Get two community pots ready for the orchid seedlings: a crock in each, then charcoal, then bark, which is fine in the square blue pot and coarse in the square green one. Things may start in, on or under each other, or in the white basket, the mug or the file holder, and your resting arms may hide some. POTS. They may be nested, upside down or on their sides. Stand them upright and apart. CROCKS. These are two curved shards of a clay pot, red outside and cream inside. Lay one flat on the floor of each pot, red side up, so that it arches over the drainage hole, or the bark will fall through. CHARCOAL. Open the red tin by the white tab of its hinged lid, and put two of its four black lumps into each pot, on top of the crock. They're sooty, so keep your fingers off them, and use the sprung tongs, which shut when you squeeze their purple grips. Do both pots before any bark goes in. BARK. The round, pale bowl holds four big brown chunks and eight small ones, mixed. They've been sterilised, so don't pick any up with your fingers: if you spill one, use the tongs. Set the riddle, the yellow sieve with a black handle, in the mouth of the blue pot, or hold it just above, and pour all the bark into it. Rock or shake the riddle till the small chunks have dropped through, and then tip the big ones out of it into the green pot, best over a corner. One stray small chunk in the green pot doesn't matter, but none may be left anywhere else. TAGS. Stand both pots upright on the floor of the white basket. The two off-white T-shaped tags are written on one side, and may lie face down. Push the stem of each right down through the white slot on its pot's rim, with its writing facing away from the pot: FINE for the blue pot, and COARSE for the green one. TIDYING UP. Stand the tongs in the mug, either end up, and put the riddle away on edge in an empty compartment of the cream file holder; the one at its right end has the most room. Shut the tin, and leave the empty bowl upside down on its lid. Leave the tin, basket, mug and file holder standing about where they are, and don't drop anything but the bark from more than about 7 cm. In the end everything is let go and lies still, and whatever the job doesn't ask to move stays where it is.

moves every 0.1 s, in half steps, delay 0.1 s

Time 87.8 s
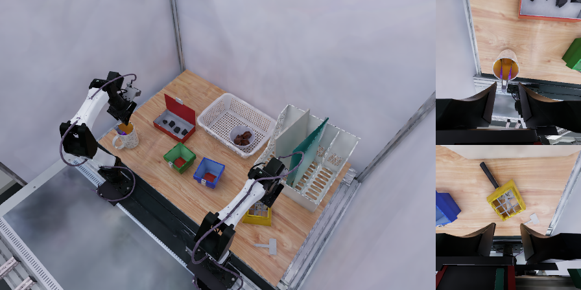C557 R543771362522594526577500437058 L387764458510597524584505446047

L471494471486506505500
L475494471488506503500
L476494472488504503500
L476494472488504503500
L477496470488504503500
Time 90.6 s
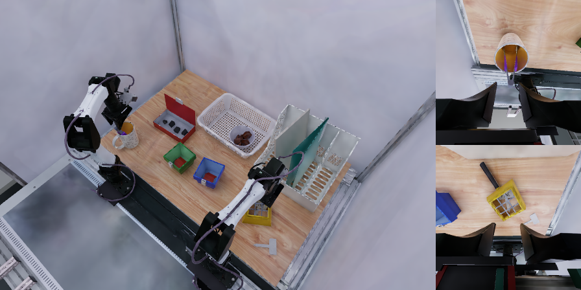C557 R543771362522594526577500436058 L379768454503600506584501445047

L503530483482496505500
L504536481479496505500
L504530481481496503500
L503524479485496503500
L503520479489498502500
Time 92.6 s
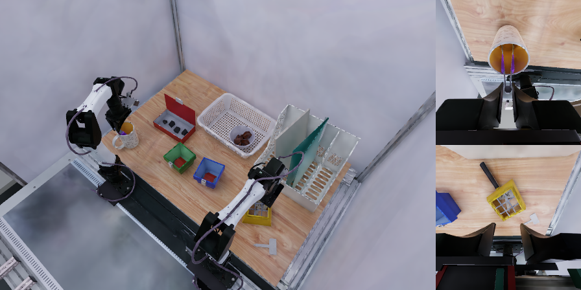C557 R543771362522594526577500436058 L379773451500600495585498447015

L499500503502500499486
L499500503502500499486
L507488503506502501490
L512478504509504503490
L513462501516508502490
L509448499519508499490
L499434496525504495490
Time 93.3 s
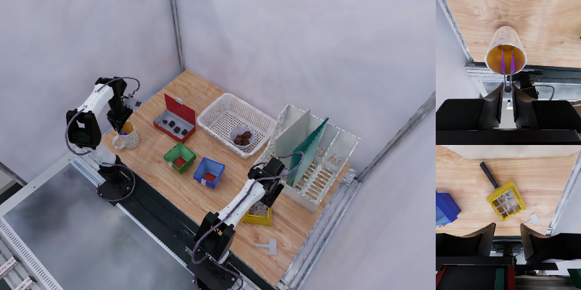C557 R543771362522594526577500436058 L381773451499600496583499444015

L493428490529504493490
L490434482532502490490
L488440479534500486490
L491450477537498487490
L495460475539500486490
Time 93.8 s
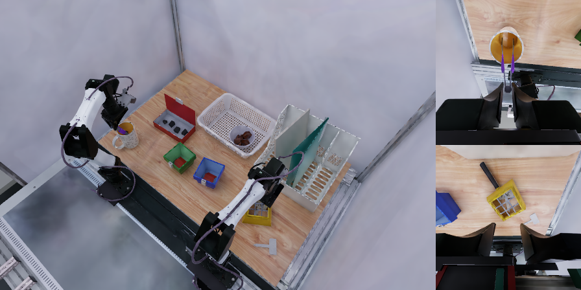C557 R543771362522594526577500436058 L379763447502599513583505445015

L499472474538502489490
L499482474537504490490
L501484480538504491490
L503484486540506495490
L506486501533504495490
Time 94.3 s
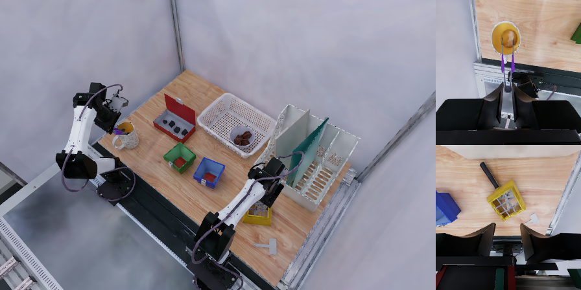C557 R543771362522594526577500436058 L377758438507594533584513447015

L505484504531506496490
L506482508529504497490
L506484508530504499490
L507470510538504499490
L506460513542504501490
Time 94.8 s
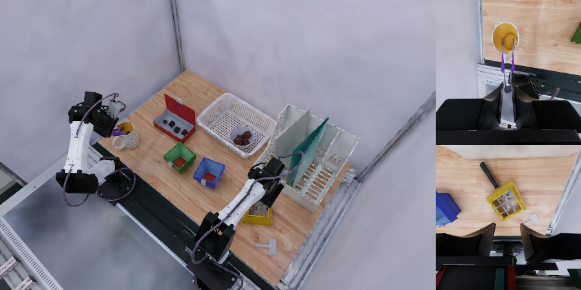C557 R543771362522594526577500436058 L377756434508588546583520448015

L503464519534502501490
L501472523526500499490
L497480528519496499490
L497482528516496499490
L497482528516496499490
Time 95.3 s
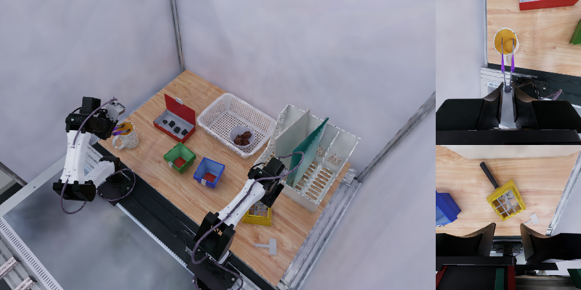C557 R543771362522594526577500436058 L378754432510584554581525447015

L498482526516496499490
L499484523514496500490
L500486517512498499490
L501492512507498500490
L501496504
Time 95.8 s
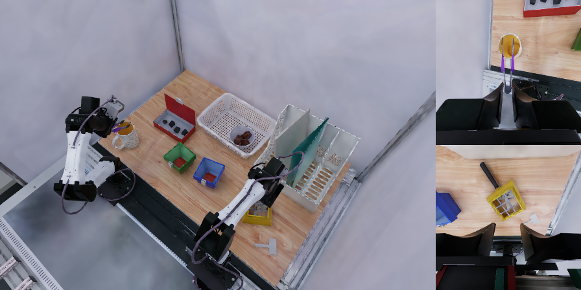C557 R543771362522594526577500436058 L378752435509580559582528450015

L501498502
hold
hold
hold
hold
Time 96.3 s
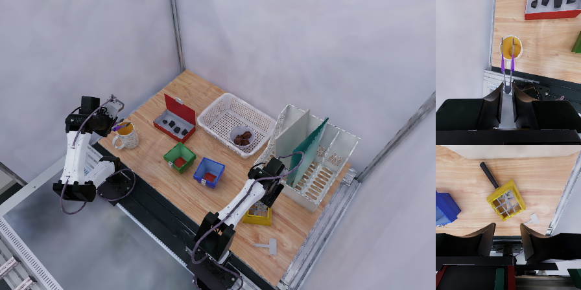C557 R543771362522594526577500436058 L378752436509579560582528451015

hold
L510486510494498499490
L519470524489494498490
L537452540487488499490
L545442552486480500490
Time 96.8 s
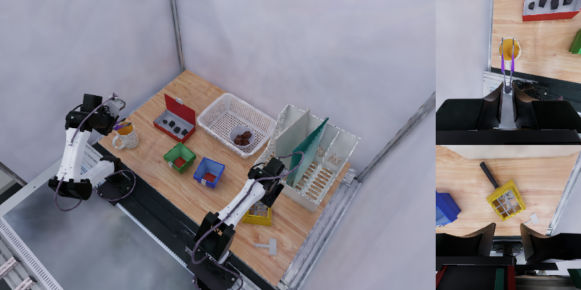C557 R543771362522594526577500436058 L381750438510581558582527449015

L553448546489476502490
L552454537493470504490
L548462528496470505490
L550468520501470504490
L553474517504470507490
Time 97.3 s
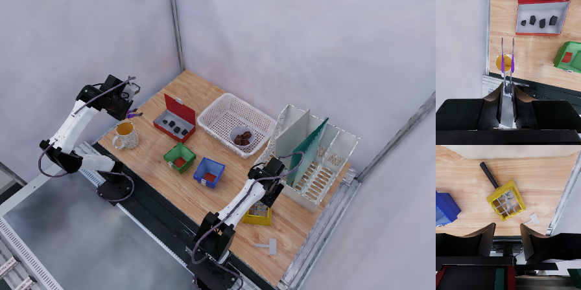C557 R543771362522594526577500436058 L396741448507584553584524450015

L559478516507472507490
L533480509509476506490
L533484506511476505490
L538488503513480505490
L562488502517484503490
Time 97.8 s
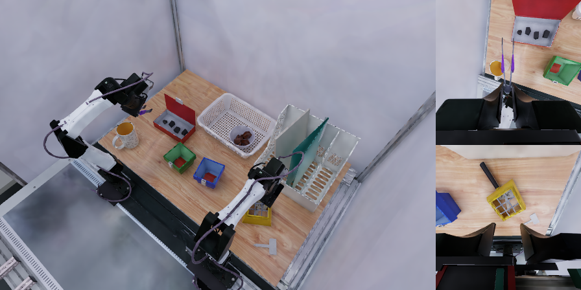C557 R543771362522594526577500436058 L410740451501583555587526459015

L544492504512486504490
L540494502517484503490
L545492499520484501490
L562494492523488499490
L544494497517490500490
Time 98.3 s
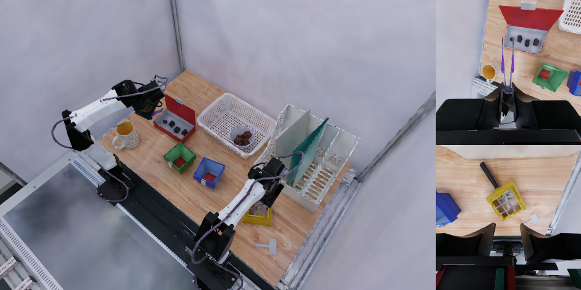C557 R543771362522594526577500436058 L424741449501580560588528462015

L541498496519488499490
L547496495524490496490
L565498485527492494490
L550498492523494494490
L549500493523492491490
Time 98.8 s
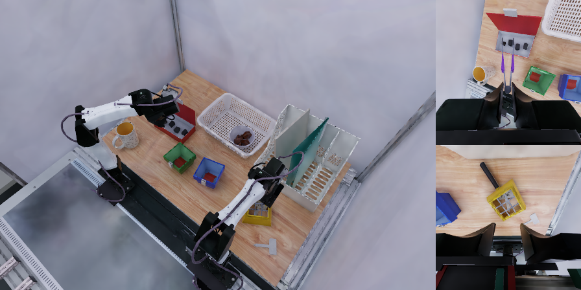C557 R543771362522594526577500436058 L436745443502575566589530464015

L548498489525492488490
L559504477528496488490
L546506486523496494490
L543512485523494494490
L541514482525494490490
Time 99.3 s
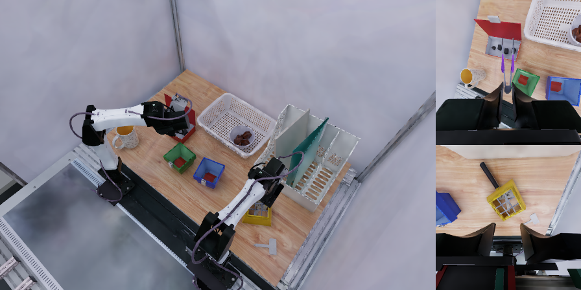C557 R543771362522594526577500436058 L448748437508569572590526466015

L552518470528498488490
L538514477523498491490
L534520479523498494490
L533522478523498491490
L539528464527502489490
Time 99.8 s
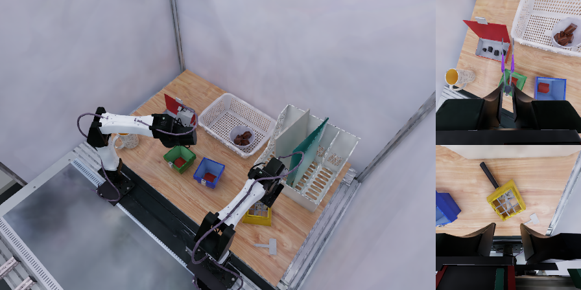C557 R543771362522594526577500436058 L458752429515562577592520466015

L529522471523502494490
L527524472523500491490
L528522474524500489490
L533528460526504485490
L523522470523502491490
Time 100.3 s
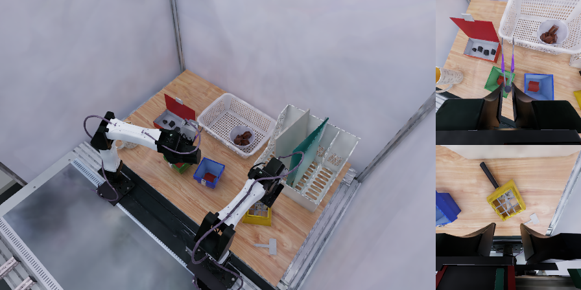C557 R543771362522594526577500436058 L466758419523555580592514464015

L523522470522502490490
L524522467523502487490
L527526455525506483490
L519520468523506487490
L516524467523506487490
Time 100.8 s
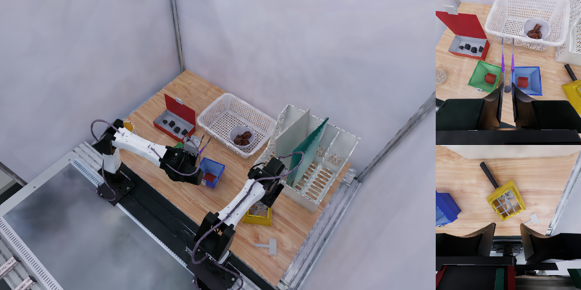C557 R543771362522594526577500436058 L473765407533548582591507459014

L516522467520506484490
L521528452524508481490
L513524462521506488490
L513524462522506485490
L509520467520506484490
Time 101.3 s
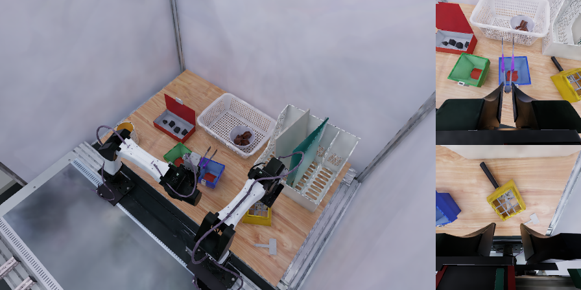C557 R543771362522594526577500436058 L477772395543541581589499454014

L510516464522508483490
L504528478519506489490
L500532500518502495490
L496530519519498499490
L497522524517498500490
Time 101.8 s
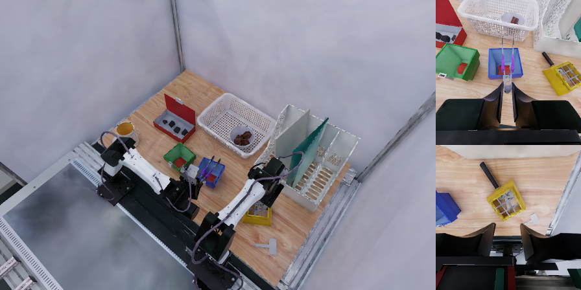C557 R543771362522594526577500436058 L479779387549535580586492450014

L496518522517498500490
L496516522517498503490
L494514523518498505490
L494512523518498505490
L492512524518498505490
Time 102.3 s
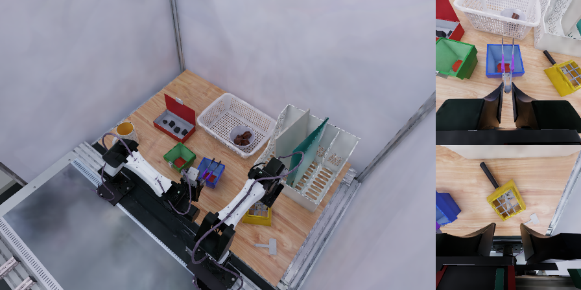C557 R543771362522594526577500436058 L480783386550535580586491450014

L492512524518500505490
L491512526516500506490
L490510524517500508490
L490506521514498510490
L490504521514498510490
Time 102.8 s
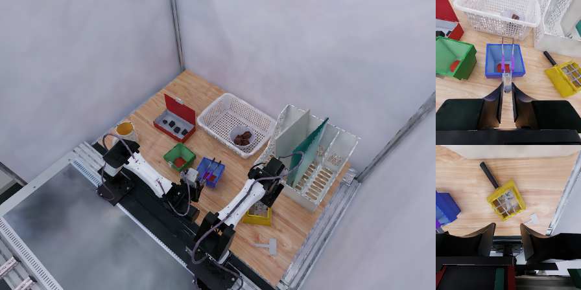C557 R543771362522594526577500436058 L480785387550532580586489450014

L489504522515498512490
L490504521514498510490
L491504518512498511490
L490500514510500510490
L492498510507500507490
